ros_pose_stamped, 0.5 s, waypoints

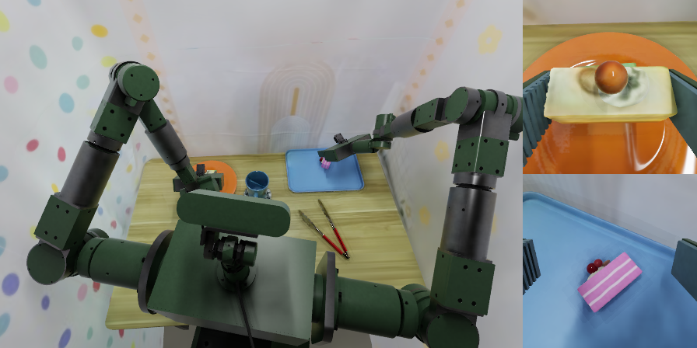R 600 -211 96, 51 39 -77, 61 -79 0, 86. L 410 238 84, 71 14 -69, 19 -98 1, 66. Camera -122 -66 949, 55 10 -83, 17 -99 0
right_pose: {position: {x: 0.5996, y: -0.2108, z: 0.0959}, orientation: {x: -0.889, y: -0.304, z: -0.323, w: 0.110}}
right_gripper: {position: 0.0859}
left_pose: {position: {x: 0.4104, y: 0.2381, z: 0.0845}, orientation: {x: -0.916, y: -0.091, z: -0.390, w: 0.035}}
left_gripper: {position: 0.0655}

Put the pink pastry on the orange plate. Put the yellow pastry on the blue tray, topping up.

right_pose: {position: {x: 0.6062, y: -0.2158, z: 0.0906}, orientation: {x: -0.763, y: -0.567, z: -0.252, w: 0.183}}
right_gripper: {position: 0.0857}
left_pose: {position: {x: 0.4111, y: 0.2409, z: 0.0834}, orientation: {x: -0.915, y: -0.092, z: -0.392, w: 0.036}}
left_gripper: {position: 0.0457}
